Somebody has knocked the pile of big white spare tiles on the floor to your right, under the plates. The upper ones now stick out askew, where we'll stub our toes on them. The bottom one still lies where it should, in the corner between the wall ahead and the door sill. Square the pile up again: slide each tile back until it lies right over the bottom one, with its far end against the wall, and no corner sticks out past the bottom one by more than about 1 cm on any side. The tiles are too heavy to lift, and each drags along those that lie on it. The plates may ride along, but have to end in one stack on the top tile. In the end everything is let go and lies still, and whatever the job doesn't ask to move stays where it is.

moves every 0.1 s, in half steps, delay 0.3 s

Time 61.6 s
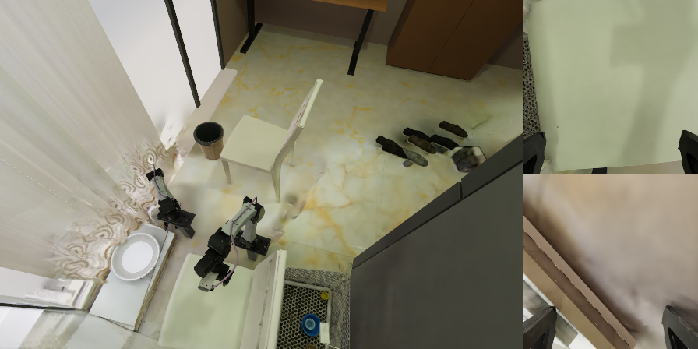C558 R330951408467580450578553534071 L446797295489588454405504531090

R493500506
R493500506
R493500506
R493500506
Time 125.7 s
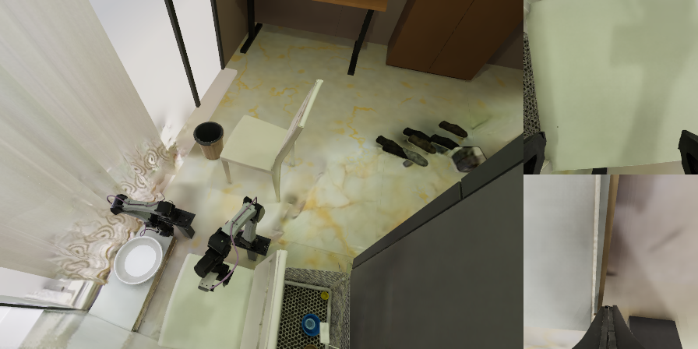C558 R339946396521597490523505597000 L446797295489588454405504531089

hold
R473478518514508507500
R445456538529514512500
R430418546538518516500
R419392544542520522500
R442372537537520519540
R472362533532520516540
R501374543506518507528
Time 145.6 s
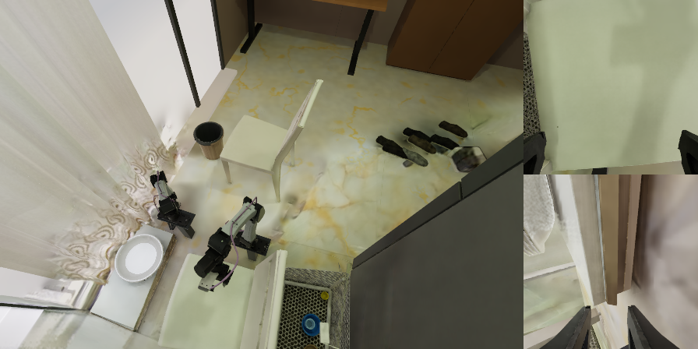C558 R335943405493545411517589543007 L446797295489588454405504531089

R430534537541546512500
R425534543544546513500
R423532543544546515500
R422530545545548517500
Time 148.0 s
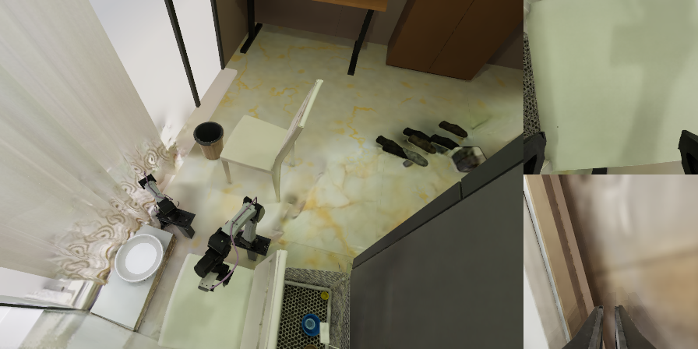C558 R314953410448576461547563561007 L446797295489588454405504531089

hold
R501498496
R503498495
R503498495
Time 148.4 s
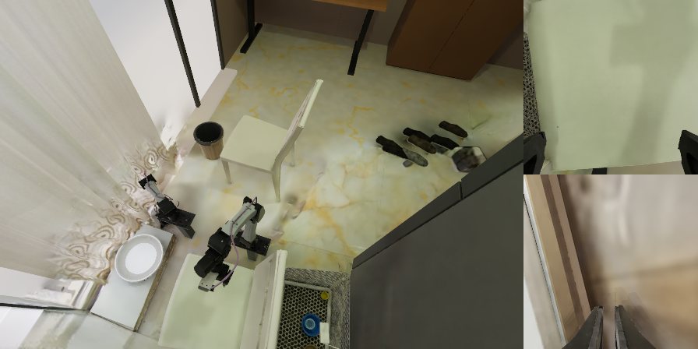C558 R313953411447576463546563562007 L446797295489588454405504531089

R503498495
R503498495
R502498498
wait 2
R502506489
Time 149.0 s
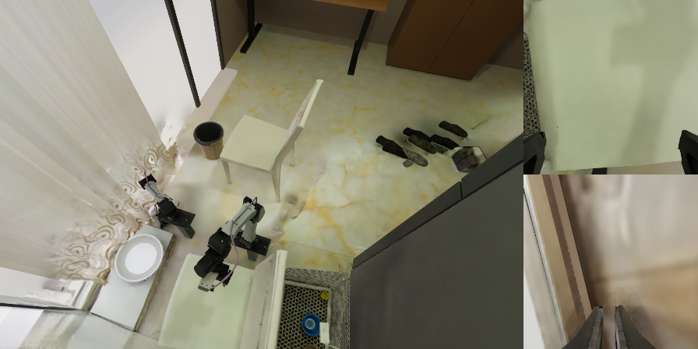C558 R313953411446576462546564562007 L446797295489588454405504531089

R502510481
R501514477498500498500
R497510486
R489506498
R489504496
R490508494
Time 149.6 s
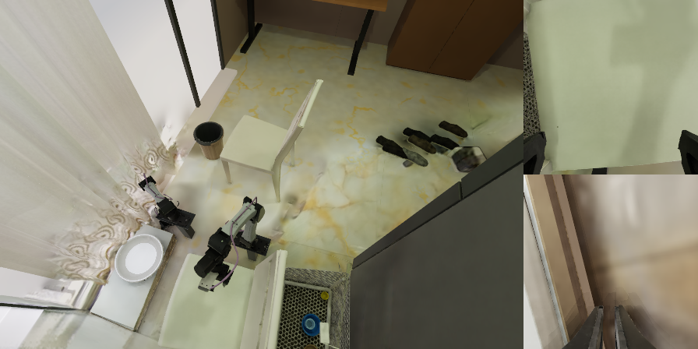C558 R314954407448576461546564561007 L446797295489588454405504531089

R492510490
R494512491
R496512493
R498510492
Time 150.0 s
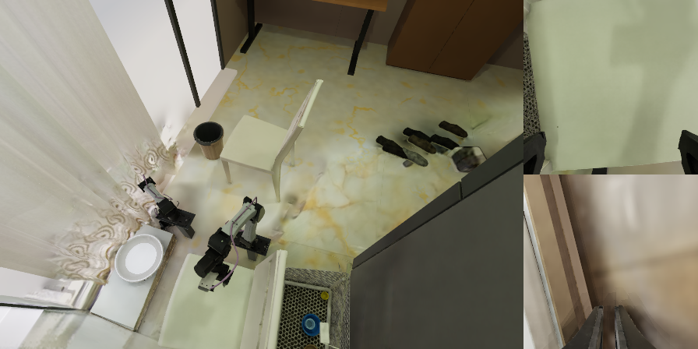C558 R313955407447576463546563562007 L446797295489588454405504531089

R498510492
R498510492
R500510492
R498510492
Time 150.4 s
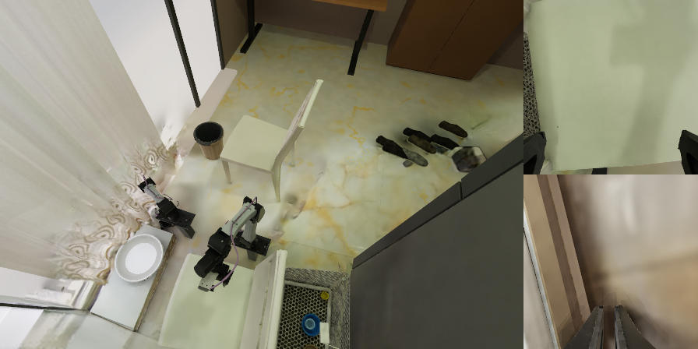C558 R313956407446575463546564562007 L446797295489588454405504531089

R498510492
R500510492
R498510492
R498510492
R498510492
R498510492
R498510492
R498510492
R498510492498496498500
R496510491500494500500
R494512489500492502500
R493514487502492502500
R491516488502490502507
R493518485502490500507
R492520483500490500510
R494520481500490498509
R493520479500490498510
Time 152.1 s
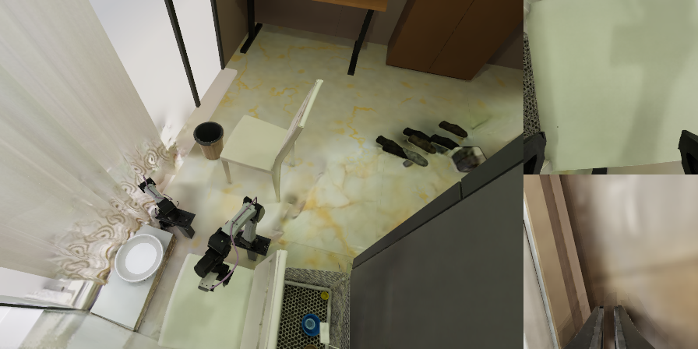C558 R312955407445575463544564563007 L446797295489588454405504531089

R500500500500500500507
R500500500
R508506500
R508508500
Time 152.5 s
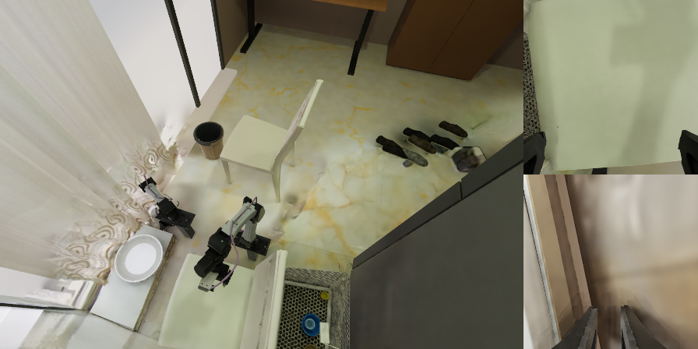C558 R312955408444574463543565563015 L446797295489588454405504531089

R508508498
R505510497
R506510499
R506510499
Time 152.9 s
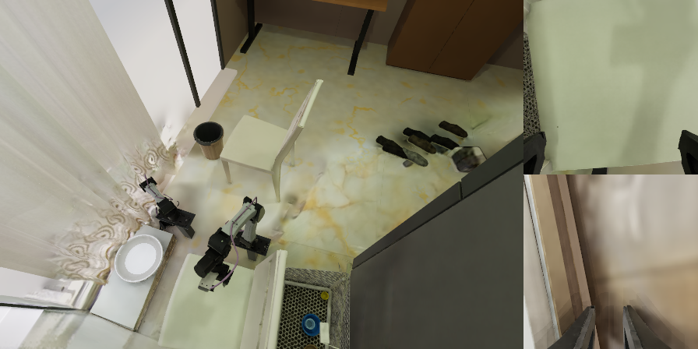C558 R312955408443573463542565563018 L446797295489588454405504531089

R506504501499500496494
R507498503499500496494
R510498500496500489492
R509496502492498481495
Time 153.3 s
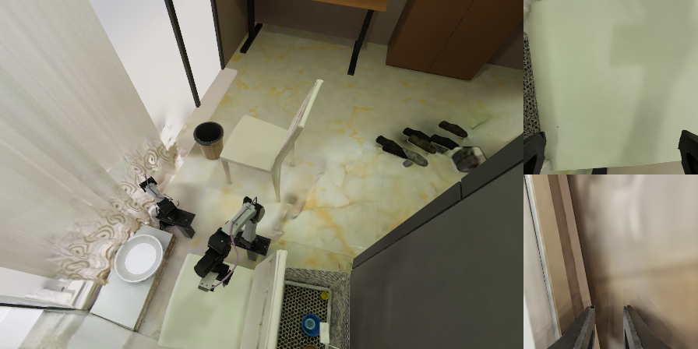C558 R312955408443573462542566563016 L446797295489588454405504531089

R503496505495498485500
R495494513498500490500
R491494516
R489494517
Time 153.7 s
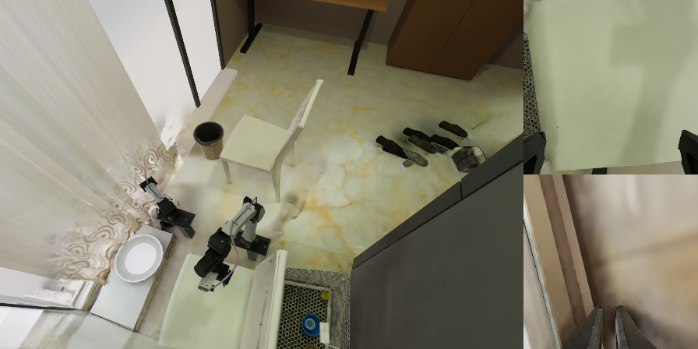C558 R315955406449575457547566559008 L446797295489588454405504531089

R487494517
R486492519
R485494517
R489496515
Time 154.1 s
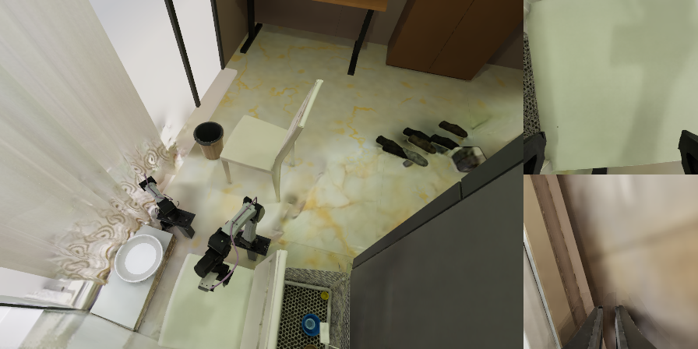C558 R316955405450575457548565559008 L446797295489588454405504531089

R495498507
hold
hold
hold
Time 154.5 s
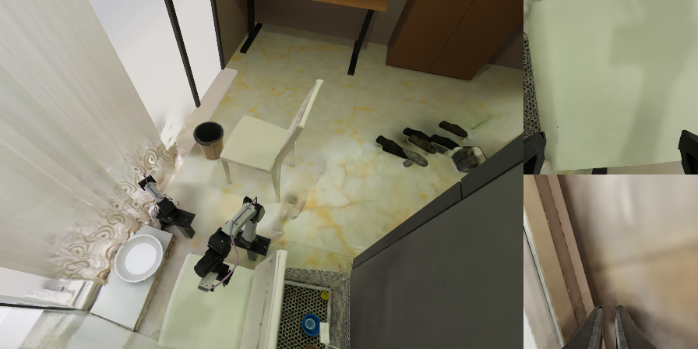C558 R314954408450576458547565560008 L446797295489588454405504531089

R494500499502500502500
R489502496505502503500
R490504490
R495504485
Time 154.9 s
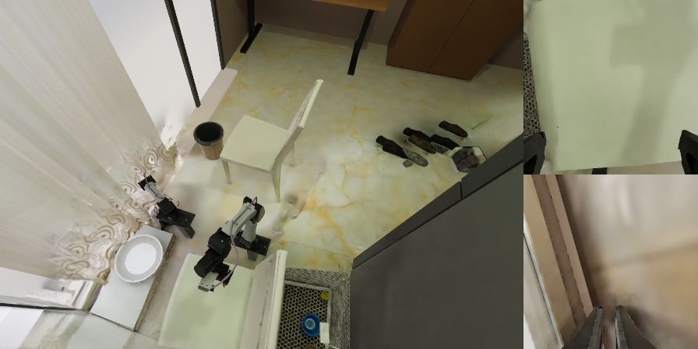C558 R314954408450576458548564560008 L446797295489588454405504531089

R502510483
R510514481
R515518483
R514520487
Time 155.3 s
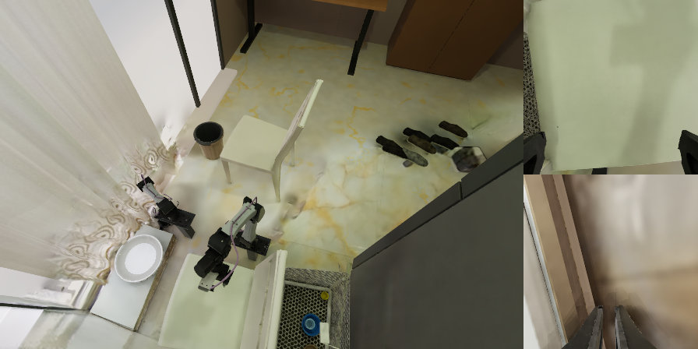C558 R311954408448576461546564562008 L446797295489588454405504531089

R512516487
R510512488
R512510487
R512510487
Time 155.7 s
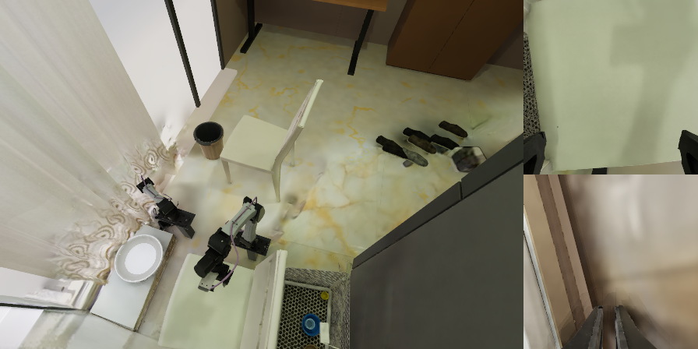C558 R311955407448576461547563562008 L446797295489588454405504531089

R512510487
R510510488
R510510488
R512510489
R512510489
R512510489
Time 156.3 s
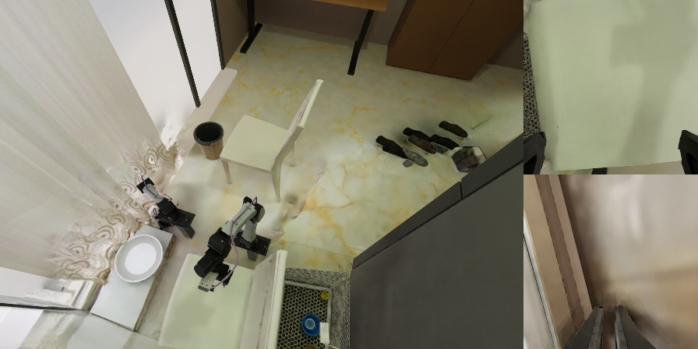C558 R311956407447576461546564561007 L446797295489588454405504531089

R512510489
R512510489
R512510489
R500506490498496502500
R488500492499494506500
R485500489500494508500
R485500487498492509500
R486500485498492509506
R486500483496492509507
R486498481496490509509
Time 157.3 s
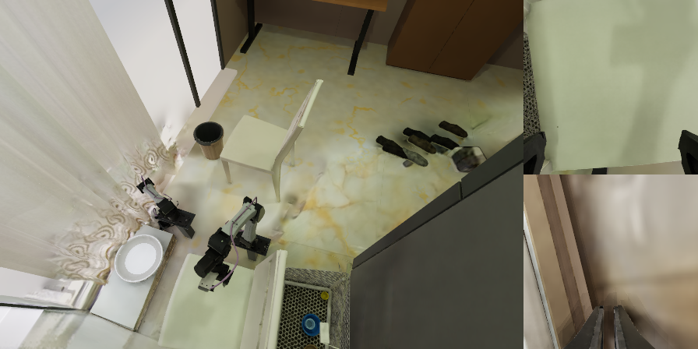C558 R311956407447575461545564562006 L446797295489588454405504531089

R483498477494490510508
R484498475493490508510
R486498474491492508508
R486496472491492506510
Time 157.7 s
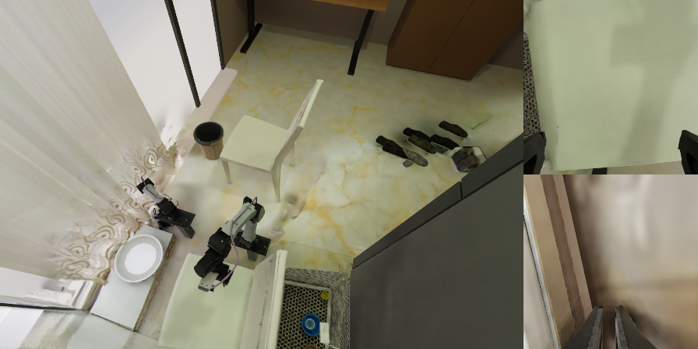C558 R310955407446575462544564563009 L446797295489588454405504531089

R486498472493492506508
R486496472493492506510
R486496472493490506508
R486496472491490506510
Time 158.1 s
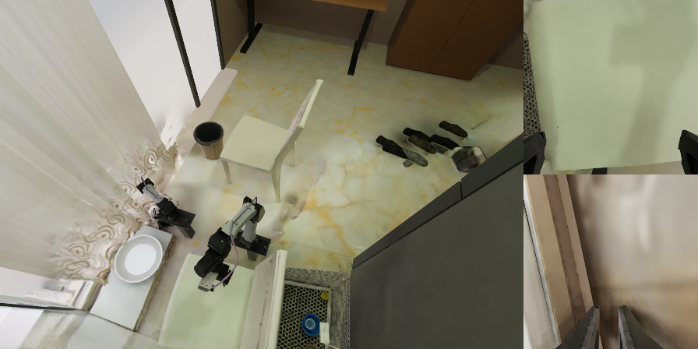C558 R310955407445574462543564563014 L446797295489588454405504531089

R485496470491490506509
R485496470491490504510
R485496470493490504508
R485496470493490504510
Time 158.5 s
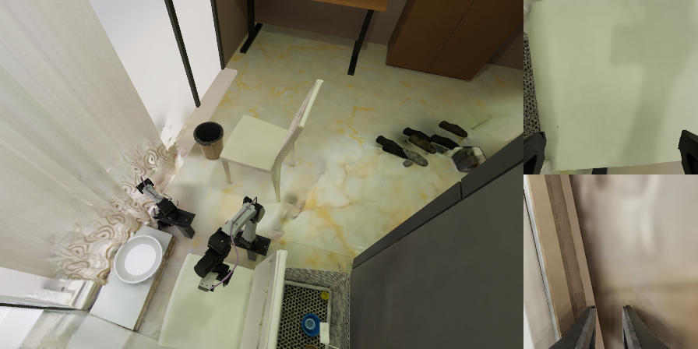C558 R309954407444574462543564563019 L446797295489588454405504531089

R483496471491490504510
R483494469489490504511
R500500500500500500507
R500500500500500500506
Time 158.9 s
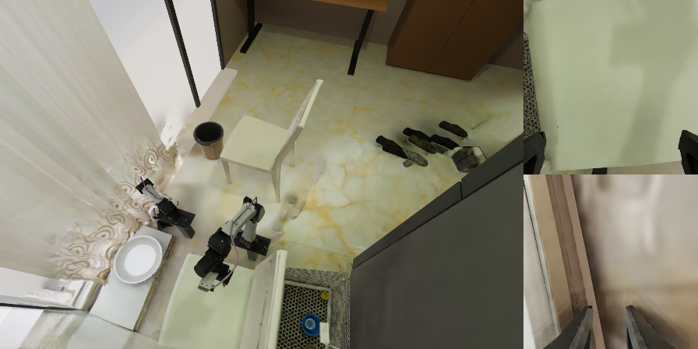C558 R309954408443574464543564564026 L446797295489588454405504531089

R508506500498500500506
R506508499
R505508497
R505510497
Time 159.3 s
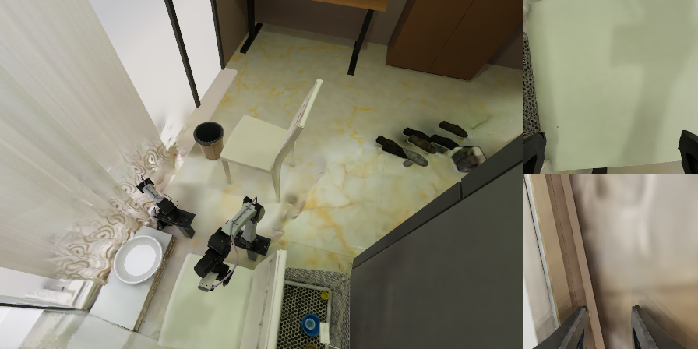C558 R309954409443574465544564563030 L446797295489588454405504531089

R505510497
R508502498502496498496
R511496502
R520496496496496491483
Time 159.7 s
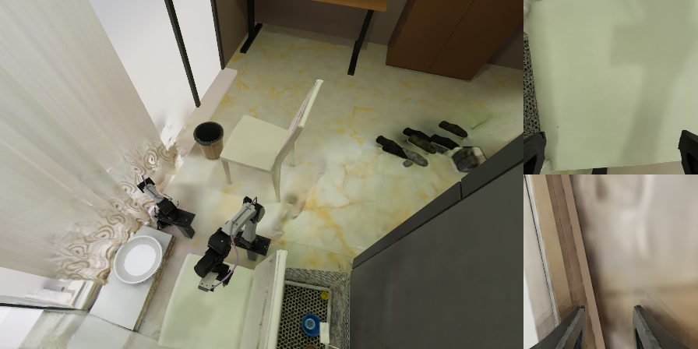C558 R309953409442573464544565562031 L446797295489588454405504531089

R525494493491498486485
R525492491488498482492
R517492494488498484500
R515494495492498490500
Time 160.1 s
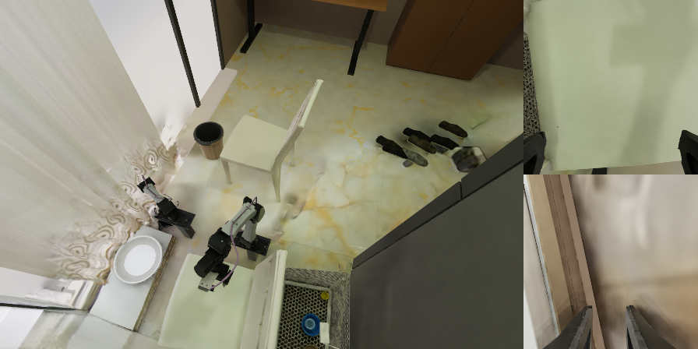C558 R312954407445574462545565561014 L446797295489588454405504531089

R515498495497500495500
R518500496
R515500495
R515500493
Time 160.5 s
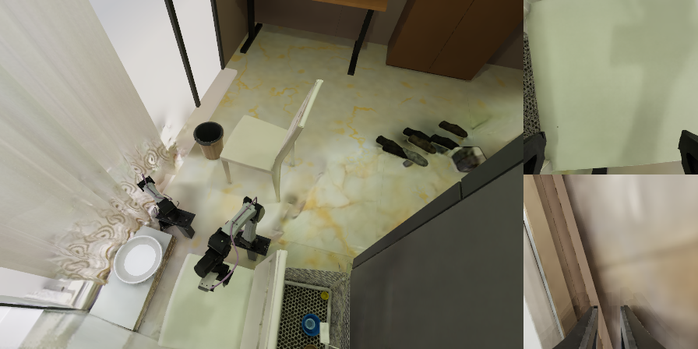C558 R314954406450576458549565558014 L446797295489588454405504531089

R512498491
R512498491
R511498494
R509500496
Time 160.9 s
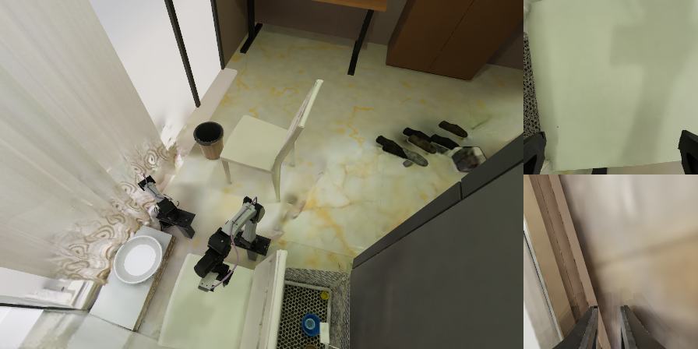C558 R315954406450576458550565558014 L446797295489588454405504531089

R505500497
R502500498
hold
hold
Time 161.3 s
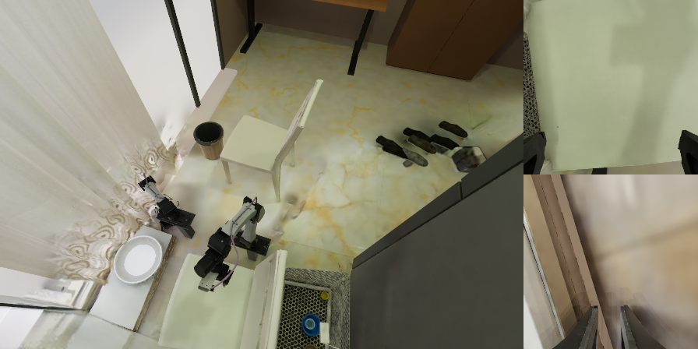C558 R316954406450576458549564558014 L446797295489588454405504531089

hold
R495504497
R489506494
R489506494
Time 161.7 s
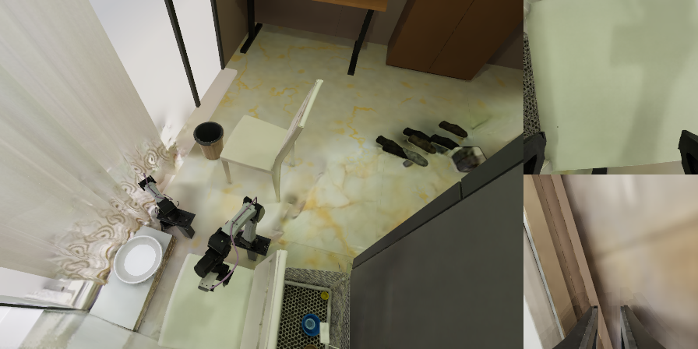C558 R316953406450576458549564559014 L446797295489588454405504531089

R489506494
R489506498
R491508496
R492510493
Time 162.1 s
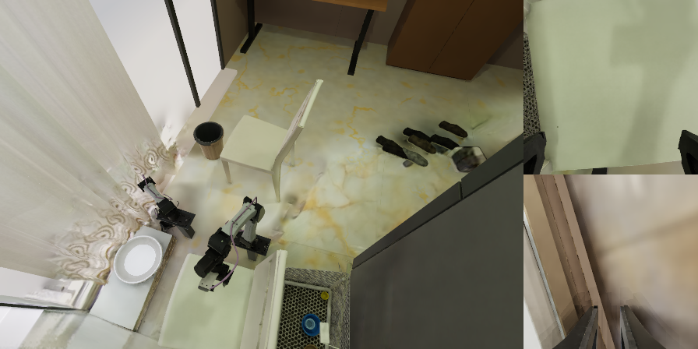C558 R316954404451576458549564559014 L446797295489588454405504531089

R492512493
R493512495
R495512495
R495512495
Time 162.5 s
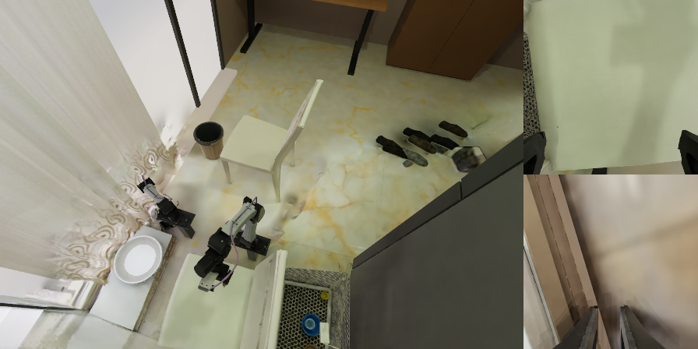C558 R316955404450577460550563559013 L446797295489588454405504531089

R495512495
R495512497
R495512495
R495512495
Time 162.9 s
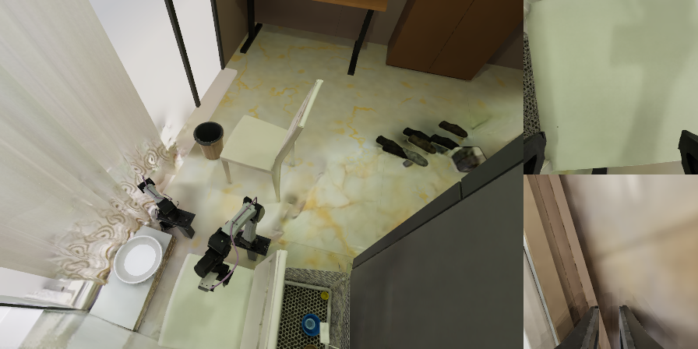C558 R315955404449576459549564559012 L446797295489588454405504531089

R495512495
R495512497
R495512495
R495512495
R495512495
R495512497
R495512495
R492512493498496500500
R490512490497492505500
R487512488497490505500
R488514484497490505500
R500500500500500500500
R500500500
R505494505
R505496505
R503496503
R499496504
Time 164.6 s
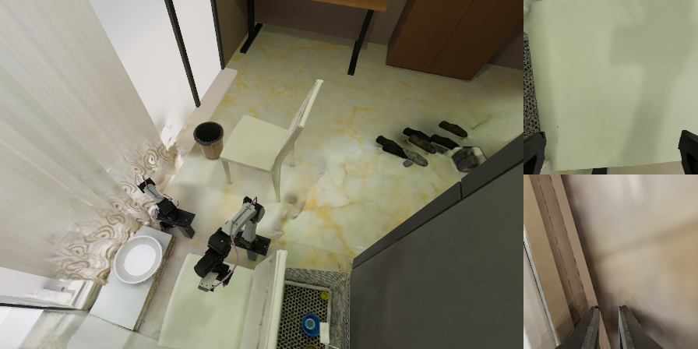C558 R315955404449576460549564559012 L446797295489588454405504531089

R497496503
R497496503
R496498501498498500500
R494500499498496502500
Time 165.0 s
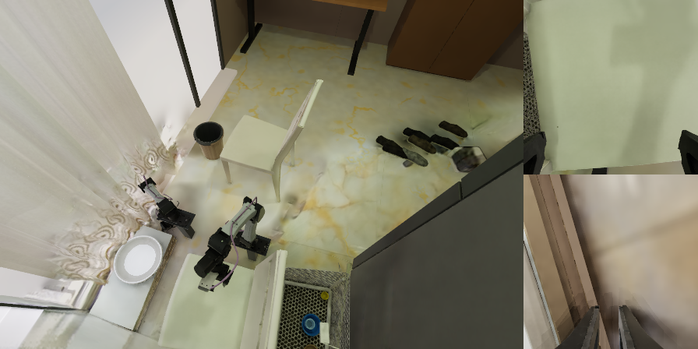C558 R316955404449576460549564559012 L446797295489588454405504531089

R490500500
R488502501499496504500
R486502501499496504500
R486504501499496504500
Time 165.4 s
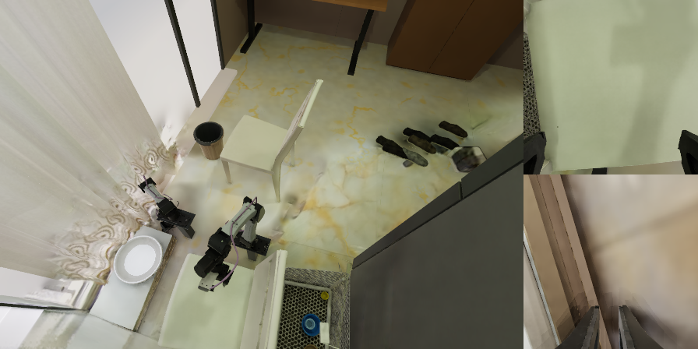C558 R317955404450576459549564559012 L446797295489588454405504531089

R485504499499494504500
R485506497499494506500
R483506498499494506506
R483508496499492506506
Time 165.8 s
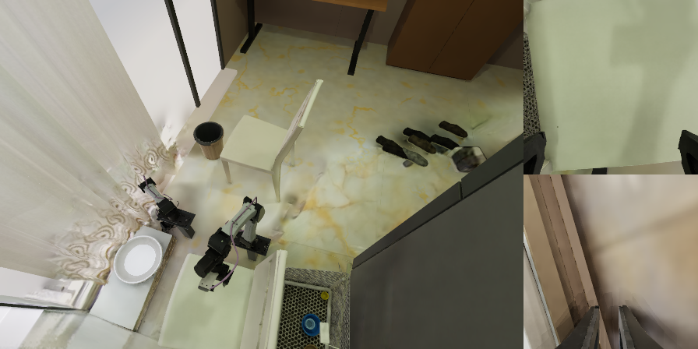C558 R317955404450576459548564559012 L446797295489588454405504531089

R483508496499492506507
R482508494499492506507
R484508491497492507509
R484510491497492505508
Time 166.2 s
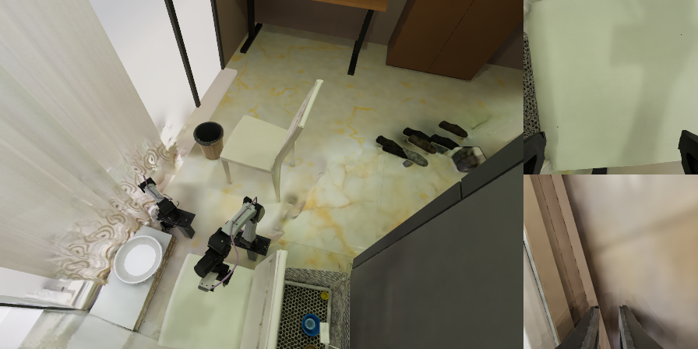C558 R317955404450576459548564560013 L446797295489588454405504531089

R483508489497494505510
R485508487497494503509
R483508487497494503511
R483508485495494503510
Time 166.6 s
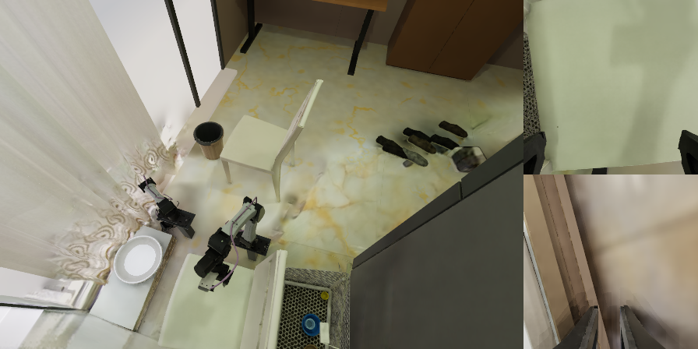C558 R316955404449576459547564561014 L446797295489588454405504531089

R483508485495494503511
R500500500500500500506
hold
R506506501
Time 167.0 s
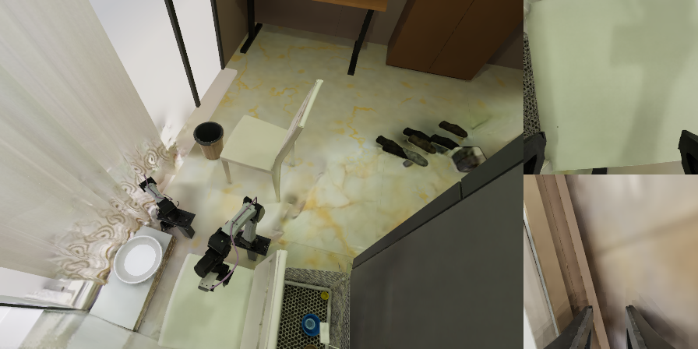C558 R316954405448575460547565560023 L446797295489588454405504531089

R506506501
R506508499
R505508497
R505508497
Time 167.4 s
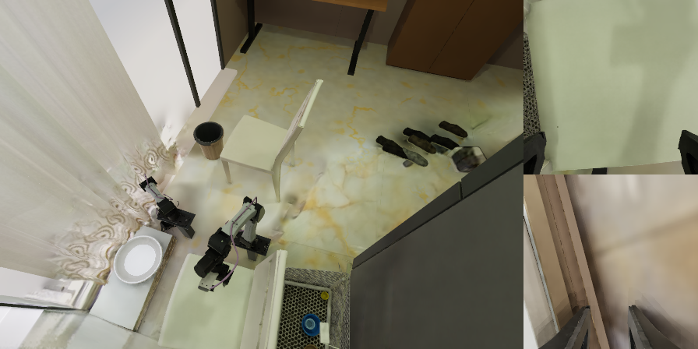C558 R317954405447575460546565561025 L446797295489588454405504531089

R505508497
R508500500
R511492504
R522492497499486496495
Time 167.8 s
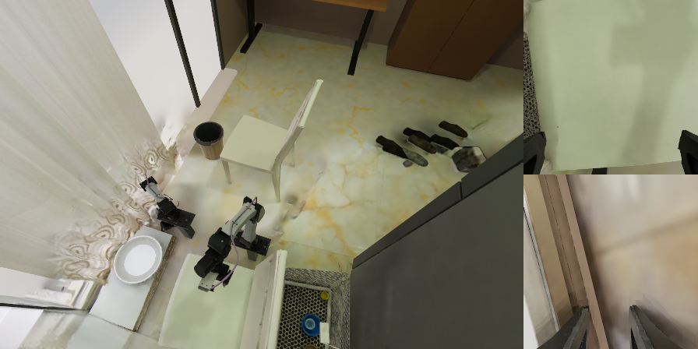C558 R317954405447575460546565561026 L446797295489588454405504531089

R527492494499470496495
R527492494502460498500
R520492498502458502500
R518492498502462502500
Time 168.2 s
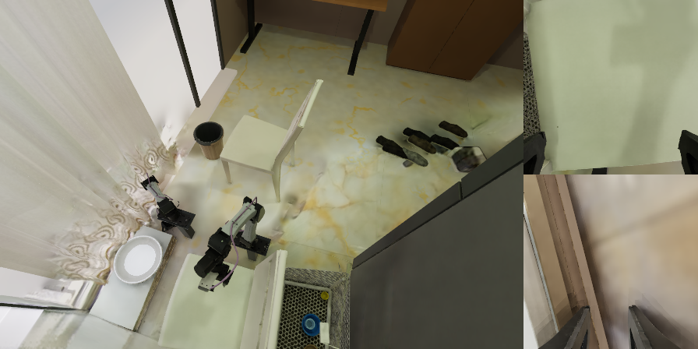C558 R320954404451575457545565562022 L446797295489588454405504531089

R519490494500464500500
R519490492500466500500
R516490497500468500500
R511490502502474502500
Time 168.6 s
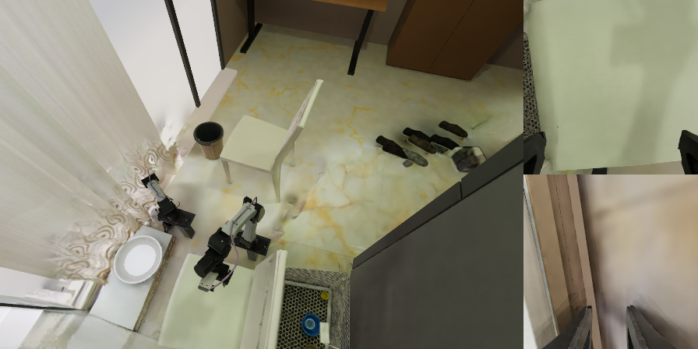C558 R324954403460576449532564570022 L446797295489588454405504531089

R505490503502482502500
R499490506500490502500
R494492510
R490492510
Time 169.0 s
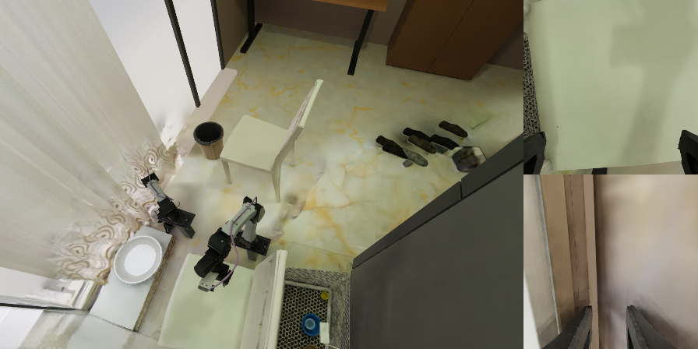C558 R327954402468576444523564574022 L446797295489588454405504531089

R490494512
R488492513
R490494512
R492496510
